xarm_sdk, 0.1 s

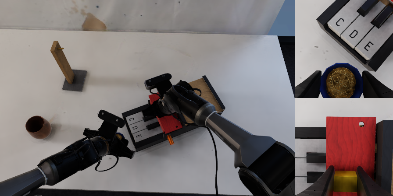R 341 -35 131, 28 13 -95, 39 -92 -1, 26. L 231 113 124, 44 -21 -87, -42 -91 0, 49. Camera -7 6 875, 46 2 -89, 3 -100 0
right.set_servo_cartesian([340.9, -34.8, 130.7, -179.5, -17.9, 23.0])
right.set_gripper_position(220)
left.set_servo_cartesian([230.8, 112.7, 123.7, 179.8, -29.0, -24.9])
left.set_gripper_position(421)

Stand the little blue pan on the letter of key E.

right.set_servo_cartesian([341.2, -37.7, 123.0, -180.0, -17.7, 23.0])
right.set_gripper_position(0)
left.set_servo_cartesian([230.7, 112.8, 123.5, 179.8, -28.9, -24.9])
left.set_gripper_position(378)
